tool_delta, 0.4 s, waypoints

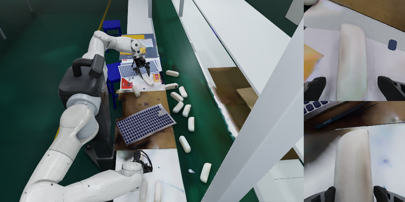R -66 943 461, 6 80 60, 99 0 -10, 39. L -52 950 1224, 35 80 -49, -82 0 -57, 57. Camera 995, 0 71 71, 100 0 0

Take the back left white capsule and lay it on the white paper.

R493501509500500500484 L500501510499500500499
